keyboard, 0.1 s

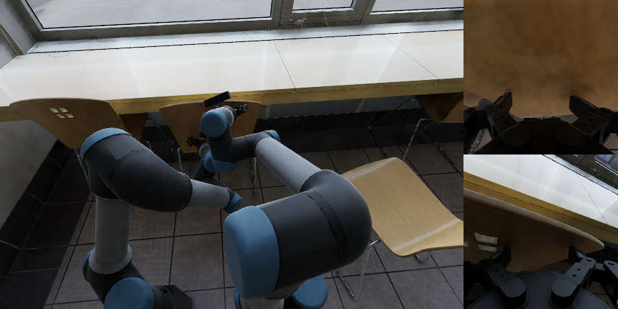R -9 558 698, 19 53 83, 92 -39 4, 85. L -166 749 732, -31 44 84, 91 39 14, 85. Camera 600, -2 76 65, 100 2 0

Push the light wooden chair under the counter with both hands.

R> w9 L> w8
